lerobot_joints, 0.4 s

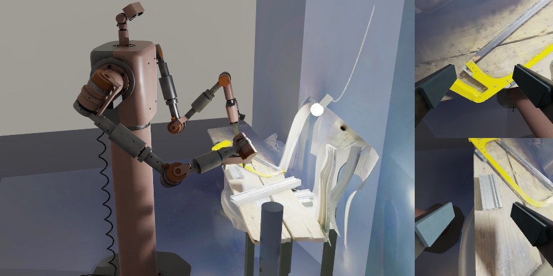R joints 142 -87 -135 -62 75 77 -64, 448 45 83, -9 71 -70, 99 17 4, 78. L joints -105 -99 97 -121 12 124 0, 445 406 118, 22 2 -98, 1 -100 -2, 78. Camera 518 -1776 876, -10 93 -34, 99 10 0
{"right_j1.pos": 142.2, "right_j2.pos": -87.0, "right_j3.pos": -135.3, "right_j4.pos": -61.6, "right_j5.pos": 75.4, "right_j6.pos": 76.8, "right_j7.pos": -64.1, "right_grip.pos": 100, "left_j1.pos": -105.2, "left_j2.pos": -98.8, "left_j3.pos": 96.7, "left_j4.pos": -120.9, "left_j5.pos": 12.0, "left_j6.pos": 124.2, "left_j7.pos": -0.4, "left_grip.pos": 100}

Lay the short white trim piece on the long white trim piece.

{"right_j1.pos": 148.3, "right_j2.pos": -96.3, "right_j3.pos": -137.8, "right_j4.pos": -45.2, "right_j5.pos": 77.8, "right_j6.pos": 78.2, "right_j7.pos": -71.8, "right_grip.pos": 100, "left_j1.pos": -105.2, "left_j2.pos": -98.8, "left_j3.pos": 96.7, "left_j4.pos": -120.9, "left_j5.pos": 12.0, "left_j6.pos": 124.2, "left_j7.pos": -0.4, "left_grip.pos": 99}
